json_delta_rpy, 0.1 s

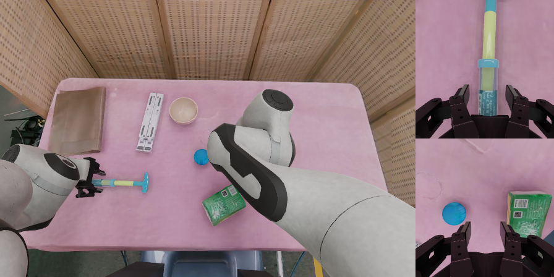R 458 -64 165, -13 22 -97, -86 -50 0, 42. L 381 398 31, 2 -25 -97, -100 -7 0, 52. Camera 243 -2 879, 37 1 -93, 6 -100 2

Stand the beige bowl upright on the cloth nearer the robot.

{"left": {"position": {"x": -0.3, "y": 0.4, "z": 2.0}}}
